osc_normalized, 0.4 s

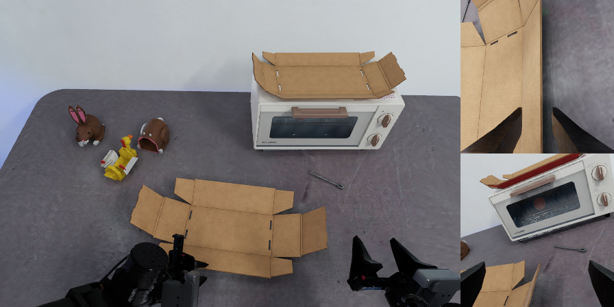R 231 -277 180, 98 14 -12, 9 -92 -37, 88. L 222 47 60, 42 -64 -64, -78 12 -62, 28. Camera 3 -5 739, 62 -1 -79, -1 -100 1

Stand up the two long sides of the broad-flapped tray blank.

[0.000, 0.000, 0.000, 0.000, 0.000, 0.000, -1.00, 0.057, -0.094, -0.101, 0.001, 0.001, 0.000, 0.39]
